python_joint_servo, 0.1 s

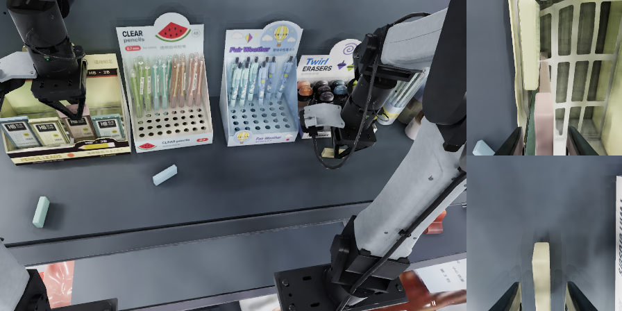R joints -20 100 57 -49 -1 -98, 265 -321 17, -2 2 -100, 98 -20 -2, 30. L joints -9 106 89 -73 -1 -101, 339 179 114, 0 2 -100, 100 4 0, 29. Camera -91 15 554, 55 -17 -82, -18 -98 9
right.servo_j([-0.344, 1.737, 1.003, -0.858, -0.014, -1.710])
right.gripper.move(0.030)
left.servo_j([-0.160, 1.853, 1.545, -1.273, -0.018, -1.763])
left.gripper.move(0.029)

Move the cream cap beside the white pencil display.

right.servo_j([-0.338, 1.736, 0.975, -0.822, -0.009, -1.720])
left.servo_j([-0.157, 1.848, 1.569, -1.295, -0.018, -1.761])
left.gripper.move(0.030)
